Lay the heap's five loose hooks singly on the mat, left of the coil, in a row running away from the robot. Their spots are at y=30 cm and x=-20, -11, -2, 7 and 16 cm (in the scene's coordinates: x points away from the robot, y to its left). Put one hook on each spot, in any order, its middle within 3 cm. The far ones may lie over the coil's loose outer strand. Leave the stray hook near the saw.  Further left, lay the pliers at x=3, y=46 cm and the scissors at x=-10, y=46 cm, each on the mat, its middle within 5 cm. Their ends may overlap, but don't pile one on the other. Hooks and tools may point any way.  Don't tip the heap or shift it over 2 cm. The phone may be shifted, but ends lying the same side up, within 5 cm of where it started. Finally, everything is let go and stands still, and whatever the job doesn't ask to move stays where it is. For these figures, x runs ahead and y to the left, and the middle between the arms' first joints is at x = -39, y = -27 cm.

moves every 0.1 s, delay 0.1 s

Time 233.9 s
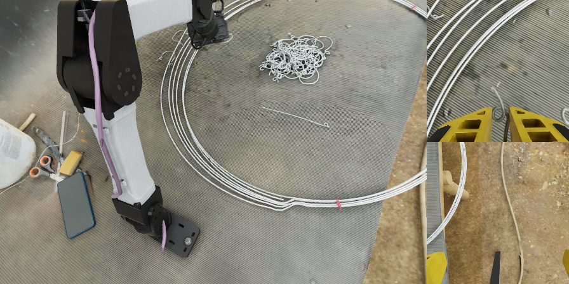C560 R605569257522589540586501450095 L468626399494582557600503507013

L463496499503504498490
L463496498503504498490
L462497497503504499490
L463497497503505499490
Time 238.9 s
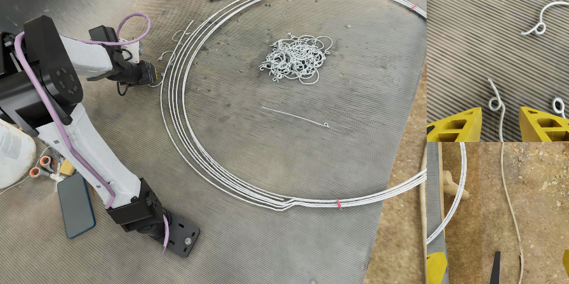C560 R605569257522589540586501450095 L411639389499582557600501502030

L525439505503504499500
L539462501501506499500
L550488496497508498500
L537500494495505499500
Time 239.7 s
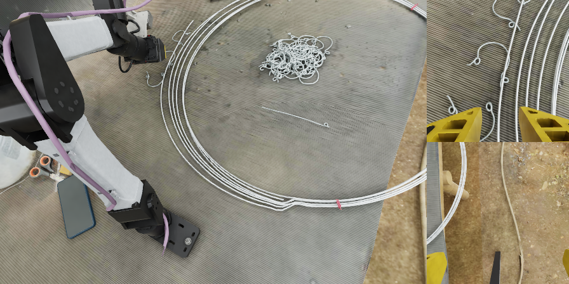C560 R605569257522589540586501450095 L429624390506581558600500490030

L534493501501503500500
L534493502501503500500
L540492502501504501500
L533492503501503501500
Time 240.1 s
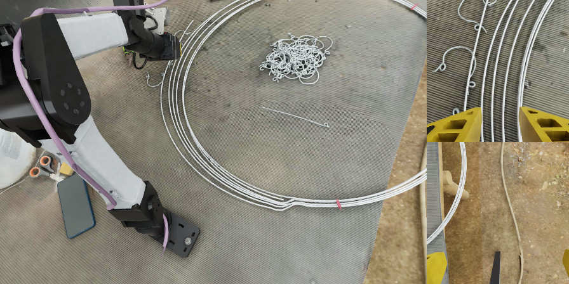C560 R605569257522589540586501450095 L441624390510582557599500484030

L534492504502503500495
L534494505501502500495
L539496505501503500500
L532497505
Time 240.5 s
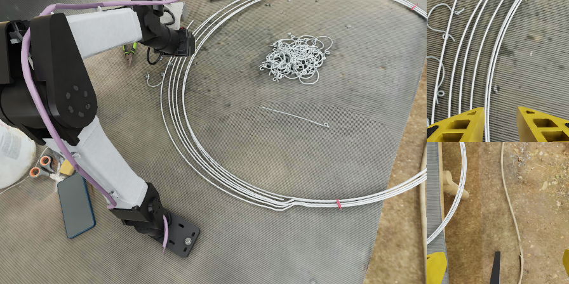C560 R605569257522589540586501450095 L453622390513581557597500477026

L534501504499503501500
L535503504499503501500
L541503505499504501500
L533503503
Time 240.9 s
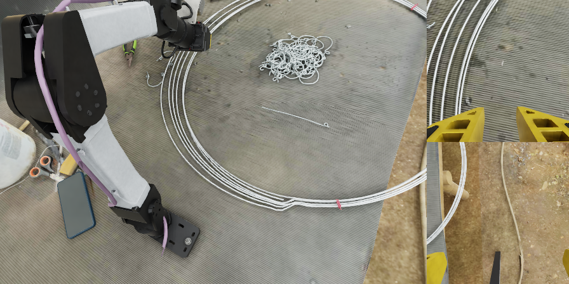C560 R605569257522589540586501450095 L466621391518581557596500470026

L534503502499503501500
L535502503499502501500
L541502504499503501500
L533503503
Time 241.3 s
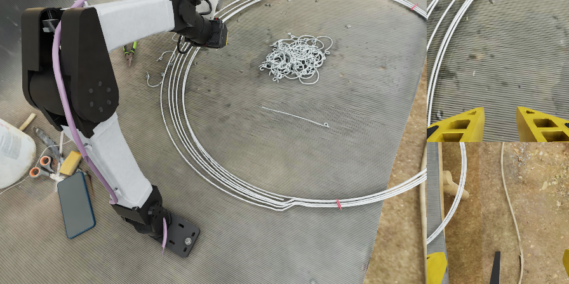C560 R605569257522589540586501450095 L476621391520581555594500466026

L534504501499503501500
L534504502499503501500
L541504504499504501500
L533504502499503501500
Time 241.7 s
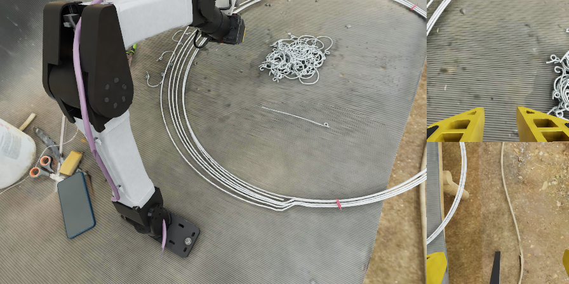C560 R605569257522589540586501450095 L489621392524581554591500460026

L535504500499503501495
L535505500498503502495
L542504503499504502500
L532505502499503502500
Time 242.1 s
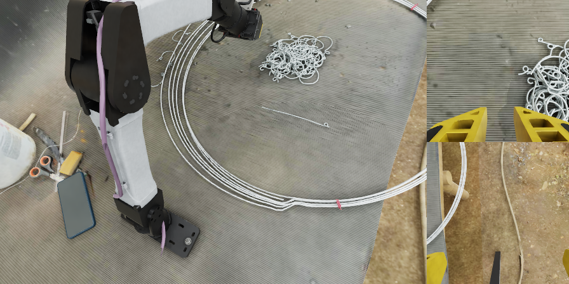C560 R605569257522589540586501450095 L501621393527581552589500454022

L533507498498503502500
L534507499498503502500
L542506502498504502500
L531507501499503502500
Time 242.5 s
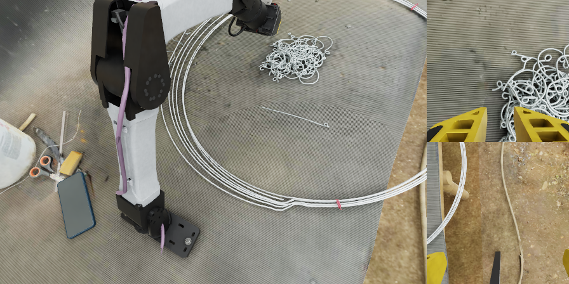C560 R605569257522589540586501450095 L511621393530581551586500449022

L533511497498504502500
L534514496497505503500
L535513499498505502500
L532518498498504502500
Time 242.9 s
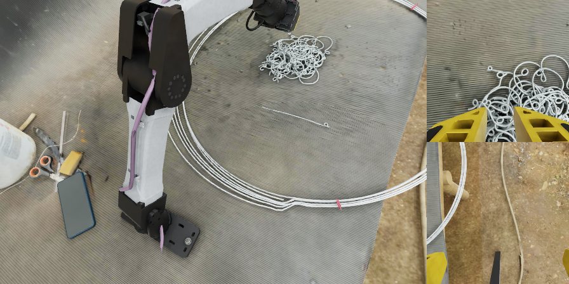C560 R605569257522589540586501450095 L524621394533581549583500444022

L527521494498503502500
L519518496498501502500
L515519498
L513518499
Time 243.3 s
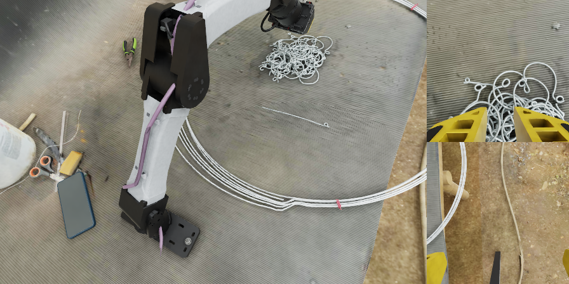C560 R605569257522589540586501450095 L530625393534582547581500441022

L513518501
L510515500
L509514499
L507513500
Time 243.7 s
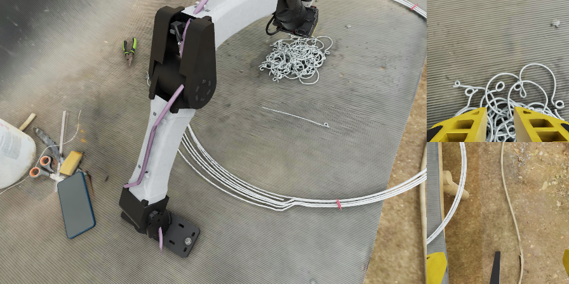C560 R605569257522589540586501450095 L532629393534582546581499441022

L507513501
L508516501
L509517501
L510515501
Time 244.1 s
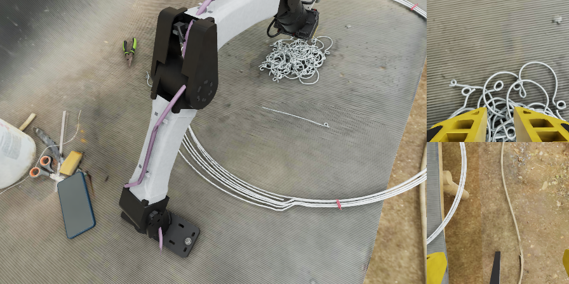C560 R605569257522589540586501450095 L533631392533583545581499441022

L509512501
L507509502
L506507502
L506506502
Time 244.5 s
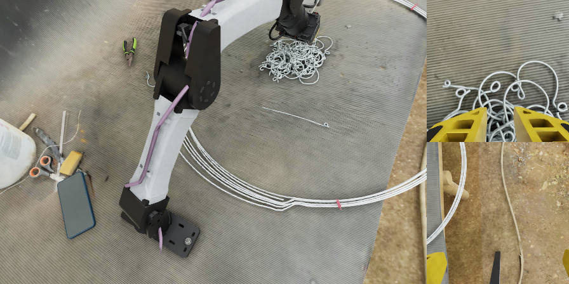C560 R605569257522589540586501450095 L534633392533583545581500441022

L505506502
L505506502
L505506502
L505506502
L505506502
L505506502
L505506501
L504503501
L504500501
L503500501
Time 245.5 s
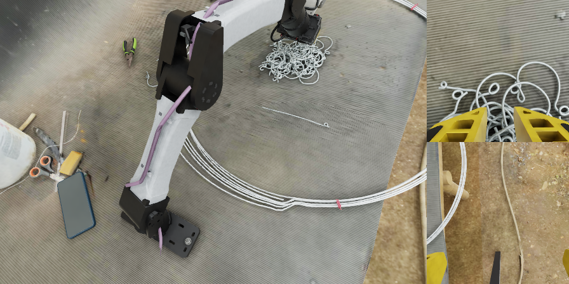C560 R605569257522589540586501450095 L534634392533583545581500442022

L503500501
L502501501
L502501501
L502501501
L502501501
L502501501
L502501501
L502501500
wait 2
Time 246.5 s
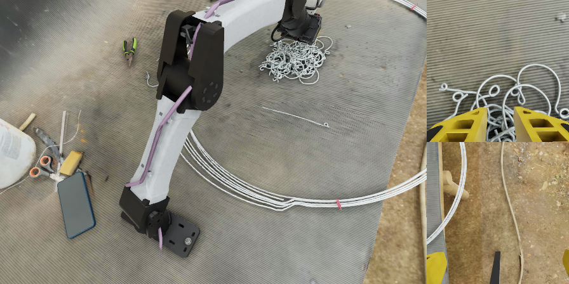C560 R605569257522589540586501450095 L535634393533583546581500442022

hold
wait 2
L500506499
L501512498
L500518496
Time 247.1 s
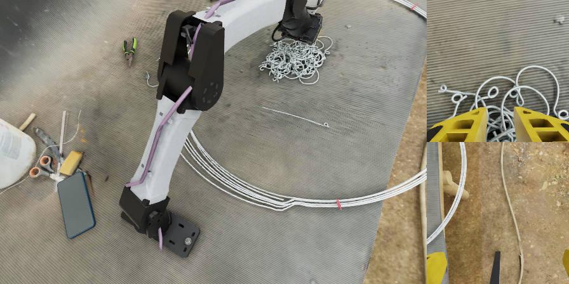C560 R605569257522589540586501450095 L535634393533582547582500442022

L499524494
L498524494
L498519497
L498515498
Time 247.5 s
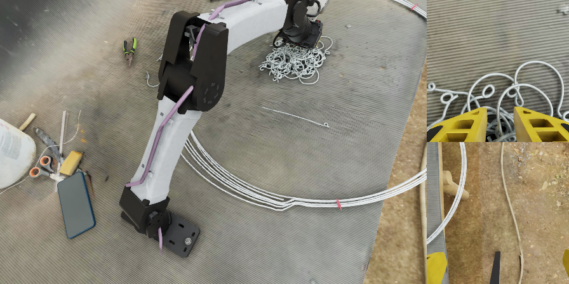C560 R605569257522589540586501450095 L536638392533582547581500442022

L498514498
L497513498
L497513497
L496513496
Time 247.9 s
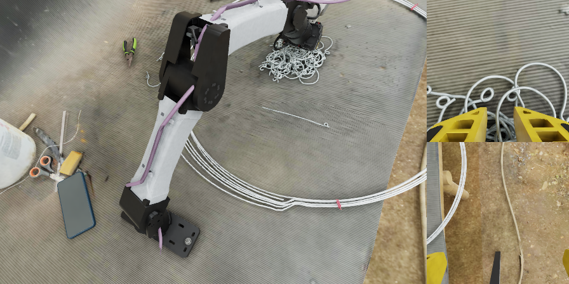C560 R605569257522589540586501450095 L536639393534581548581500442022

L496512496
L495512496498500502479
L495512496498500502479
L495512495497500502492
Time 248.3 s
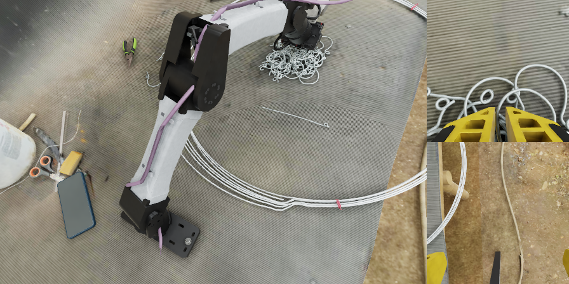C560 R605569257522589540586501450095 L536640393534580549582501443003

L496512494497501502500
L496512494497501502500
L495512494497501502500
L497500496497501502498
L499488497497501502498
L506476499496501502498
L513467500497501502498
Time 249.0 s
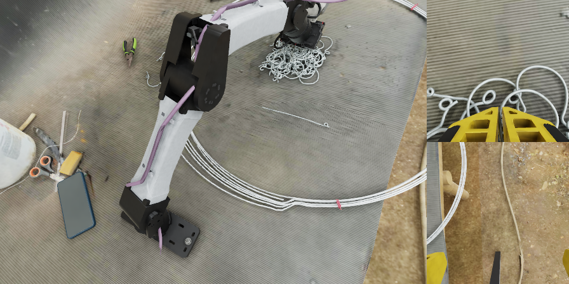C560 R605569257522589540586501450095 L537638394534581549582501443003

L506461492497501502498
L494463480495501504498
L486482478493500506498
L486483485495500504498
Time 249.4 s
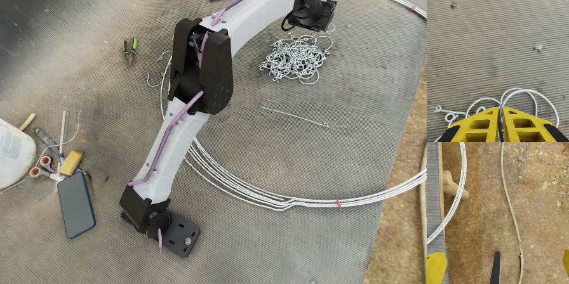C560 R605569257522589540586501450095 L541628394535581548581500441003

L490476493
L494472497
L495471498
L496472498
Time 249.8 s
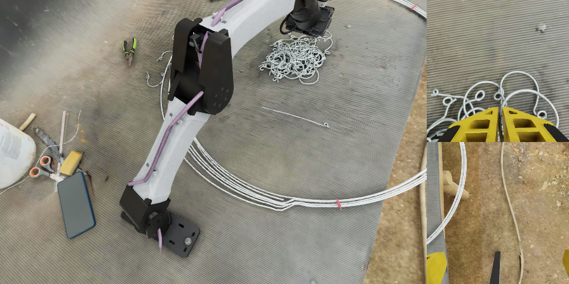C560 R605569257522589540586501450095 L539630391531584545581501441003

L496472499
L496472499
L497471499
L497471499
L497471499502500498498
L497471499502500498498
L497472499502500498498
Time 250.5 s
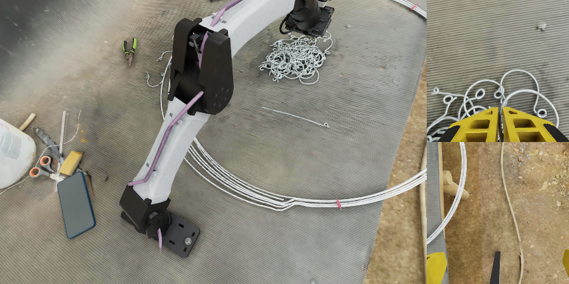C560 R605569257522589540586501450095 L539629391531584544581501441003

L496475499
L496477499
L496476499
L496476499
L496476499
L496476499
L497476499
L497476499
L497476499
L496476499
L496476500
L500500500500500500498
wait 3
L484498498500498500498
L470498496500497500498
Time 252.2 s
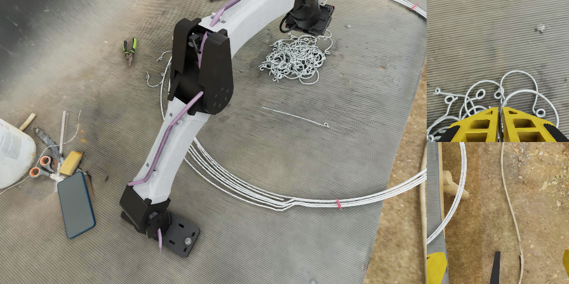C560 R605569257522589540586501450095 L539629391531584545581501441003

L465495495500496500498
L462477501504495496498
L461464509508494493498
L452467506506494495498
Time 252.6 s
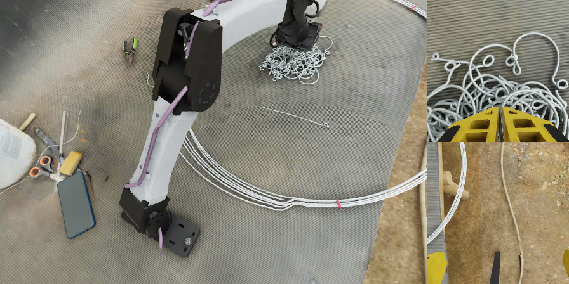C560 R605569257522589540586501450095 L528635386527587542583501444003

L465472507506496496498
L467477504505496496498
L465482500504497497498
L456484495503497498498
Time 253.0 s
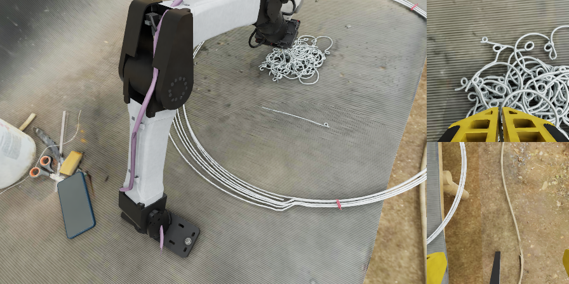C560 R605569257522589540586501450095 L518632387526585545586501449003

L465481500504497497498
L465478501504497497498
L465479499505498497498
L457483494503498498498
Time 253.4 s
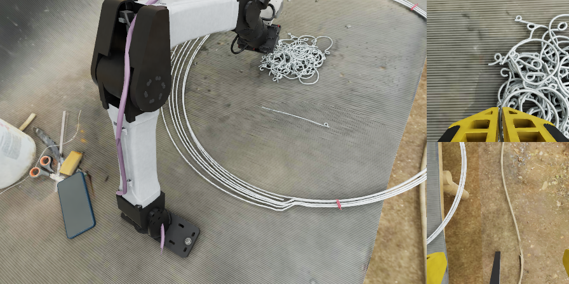C560 R605569257522589540586501450095 L506631386523585547589502454003

L465484496503499498498
L465483498503498497498
L464484496503499497498
L457486492502498498498
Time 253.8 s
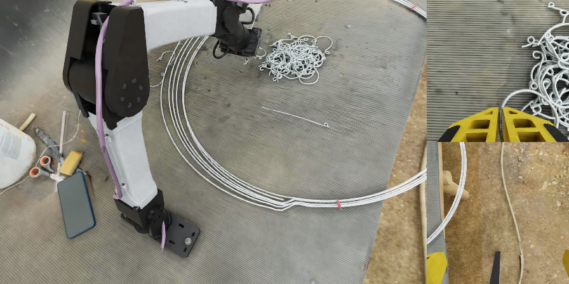C560 R605569257522589540586501450095 L493630384521585549591502458003

L466486495503499498498
L466485496503499498498
L466487494503500497498
L458489491502499498498
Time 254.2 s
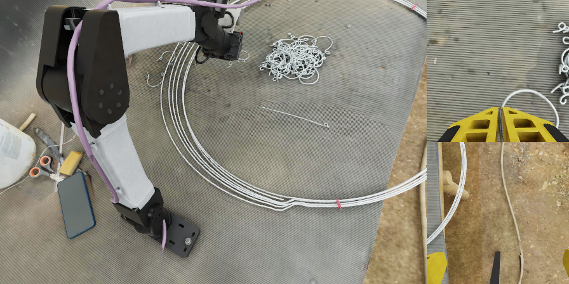C560 R605569257522589540586501450095 L481629383519584550593502462003

L466488493502499498498
L467487494503499498498
L467488492503500498498
L458490489502499498498
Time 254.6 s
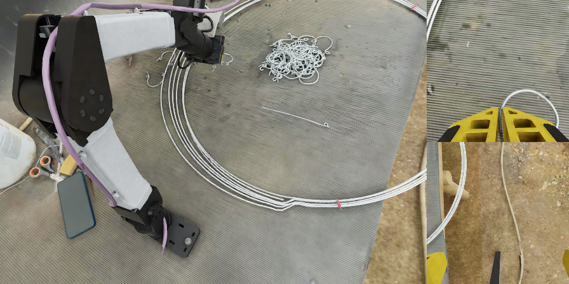C560 R605569257522589540586501450095 L470628382517584552594502467003

L467490492
L468490493502500498498
L468491491502500498498
L459492488502499498498
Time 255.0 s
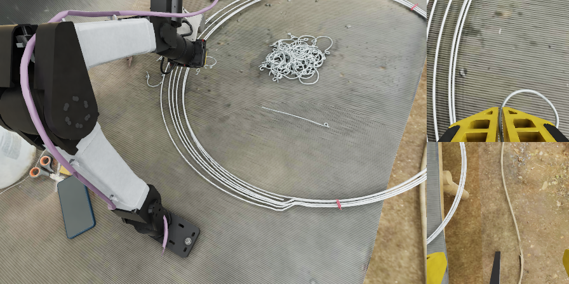C560 R605569257522589540586501450095 L459627381515584553596501471003

L467491490
L469490491502500499498
L469491491502501499498
L461493488502500498498
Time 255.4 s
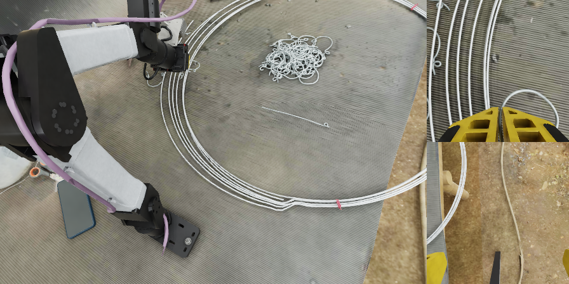C560 R605569257522589540586501450095 L448626379513583554597501475003

L468494488
L470493488501501499498
L471493489502501499498
L463493487501500498498
